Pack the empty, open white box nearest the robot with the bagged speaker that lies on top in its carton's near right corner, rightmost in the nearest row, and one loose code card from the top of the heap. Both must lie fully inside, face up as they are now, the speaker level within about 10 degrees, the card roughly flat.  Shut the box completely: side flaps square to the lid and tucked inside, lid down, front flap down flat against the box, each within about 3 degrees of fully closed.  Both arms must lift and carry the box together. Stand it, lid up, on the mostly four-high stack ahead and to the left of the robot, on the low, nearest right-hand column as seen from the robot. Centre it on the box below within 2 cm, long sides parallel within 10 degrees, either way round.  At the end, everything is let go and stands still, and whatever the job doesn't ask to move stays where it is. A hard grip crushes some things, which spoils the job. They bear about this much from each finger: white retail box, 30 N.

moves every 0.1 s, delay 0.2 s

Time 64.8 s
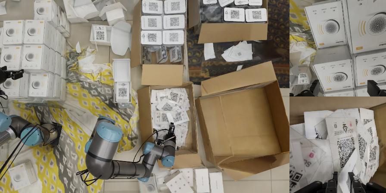C585 R546865235517573566515432571013 L323776313508587548402499518088

R500500500500500500495
R500500499500500500495
R500500499500500500495
hold
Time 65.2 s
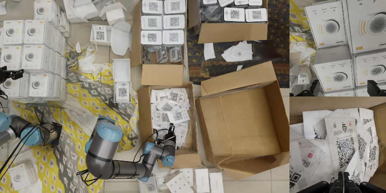C585 R546865235517573566515432571005 L323776313508587548402499518088

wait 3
R500496500
R500491501
R500485503
R500481505
R500478507
R499476509
R499476509
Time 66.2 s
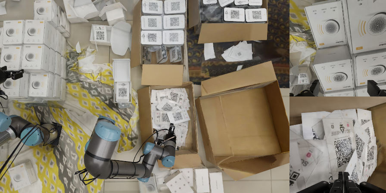C585 R546862236517573566516432571004 L323776313508587548402499518088

R499478509
R499484507
R500489505
R500493503
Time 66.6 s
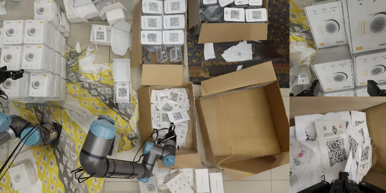C585 R546857237517573566516432572003 L323776313508587548402499518088

R500496502
R500497502
R500498502
R500498502
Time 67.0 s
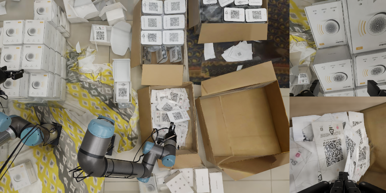C585 R546856238517573566516432572003 L323776313508587548402499518088

hold
hold
hold
hold
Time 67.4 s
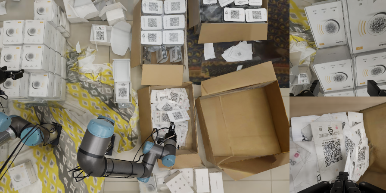C585 R546855238517573566515432571002 L323776313508587548402499518088

hold
R500498499
R498492500500498499497
R494481500499497498497
R489468501499495497497
R483453502499493496497
R476441504499491496497
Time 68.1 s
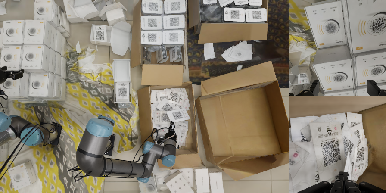C585 R545852239517573566513432572002 L323776313508587548402499518088

R468430506499489495497
R459421509499487494497
R450415513499486493497
R441411517500485493497
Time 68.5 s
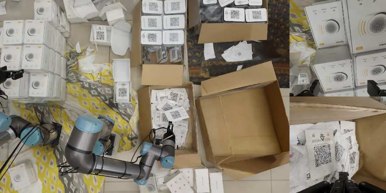C585 R539838240514573567505432573002 L323776313508587548402499518088

R432410521500485492497
R425412524500485492497
R420417527500485492497
R417424529500486492498
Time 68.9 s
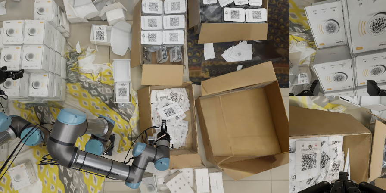C585 R522813244510572569490432573002 L323776313508587548402499518088

R418433530501487493498
R422442529501488493498
R429452527501490494498
R441463523501492495498
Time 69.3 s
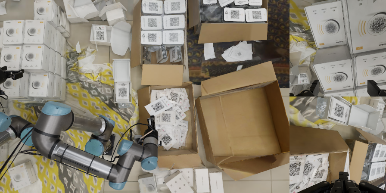C585 R503796251507571570477433570002 L323776313508587548402499518088

R456474517500494497498
R472484511500496498498
R484491506
R492496503
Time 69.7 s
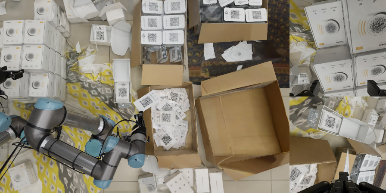C585 R492789255505570571471433569002 L323776313508587548402499518088

R496498501
R498499500
hold
hold
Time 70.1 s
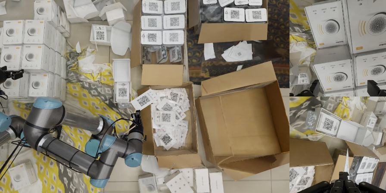C585 R490788256505571571470433568002 L323776313508587548402499518088

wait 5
R500505502500497501498
R498518507500490504498
R494538515500479509498
R487562525499466514498
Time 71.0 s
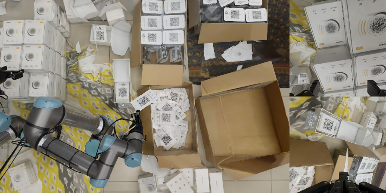C585 R490789256503571571470433568002 L323776313508587548402499518088

R477584535498455518498
R464602543498447521498
R452611547498443523498
R458588537498455518498
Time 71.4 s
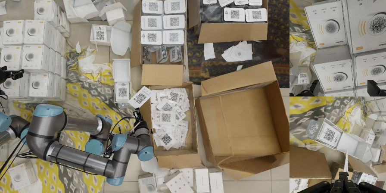C585 R487804262475570567459430559002 L323776313508587548402499518088

R452584533498457517498
R452574527498463515498
R458561521498469512498
R468543514499478509498
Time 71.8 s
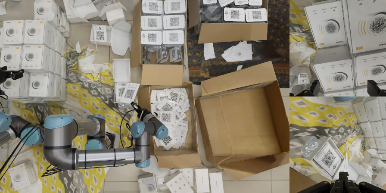C585 R476826271441565548451424542002 L323776313508587548402499518088

R479527508499487505498
R488514504500493503498
R493507502500496502498
R496504501
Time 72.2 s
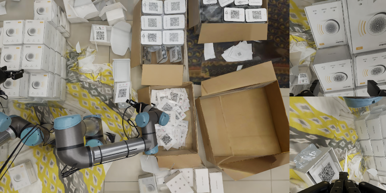C585 R469836274429561536450421534002 L323776313508587548402499518088

R497502501
R498501501
hold
hold
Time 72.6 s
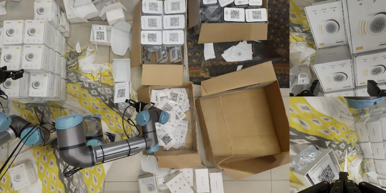C585 R468837274428560535450420533002 L323776313508587548402499518088

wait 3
R500505502500501498498
R499510504
R497516506500500497498
R495520507500499496498
R495520507500499496498
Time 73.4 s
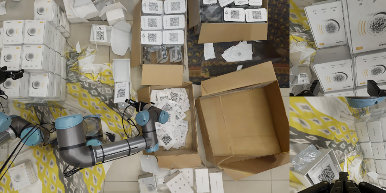C585 R468839275429561535449421533002 L323776313508587548402499518088

R498522506
R500523504
R503523502
R505524501
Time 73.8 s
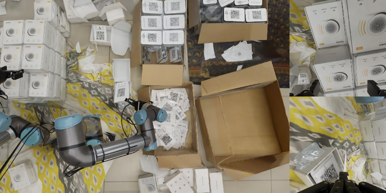C585 R467844276430563535446422533002 L323776313508587548402499518088

R504519501
R504519500
R504519500
R504519500
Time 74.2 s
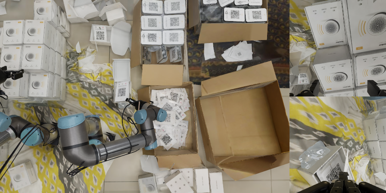C585 R468849277430563535446422533002 L323776313508587548402499518088

R503519500
R502514500
R501510500
R501505500499500500514
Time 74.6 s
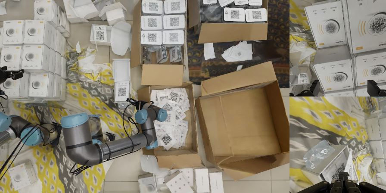C585 R469853277430563535446422533003 L323776313508587548402499518088

R500501500499500500514
R501497499499500500532
R502494499500500500532
R502494499500500500527
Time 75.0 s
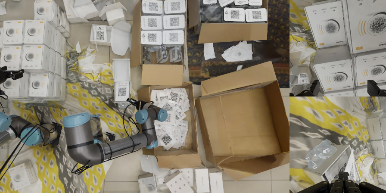C585 R469854277430563534446423533013 L323776313508587548402499518088

R501495499500500500518
R501491499500500500509
R500487500
R500482500
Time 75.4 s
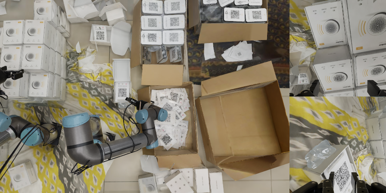C585 R469852277430563534446423533035 L323776313508587548402499518088

R499478500
R499479500
R499484500
R499490500
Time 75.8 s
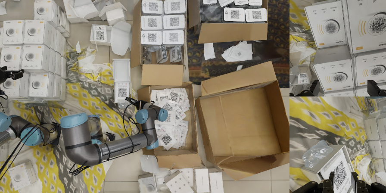C585 R469848277430563534446423533035 L323776313508587548402499518088

R500494500
R500497500
hold
hold
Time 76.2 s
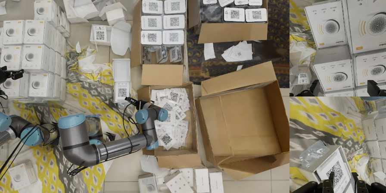C585 R469846277430563534446423533035 L323776313508587548402499518088

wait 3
R500500502499499500500
R502498506496495499500
R504495512491490497500
R507491522485483494500
R510486534480478491500
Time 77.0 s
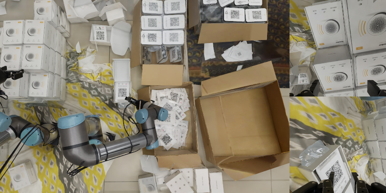C585 R469845278430564532445424533035 L323776313508587548402499518088

R510482548476473486500
R509478565474470481500
R503474581473468476500
R495470597474467471500
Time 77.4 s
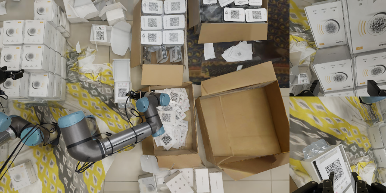C585 R472841286432573506432435534035 L323776313508587548402499518088

R483467609477468467500
R470464617481470464500
R472472592488478472500
R462472591492480472500
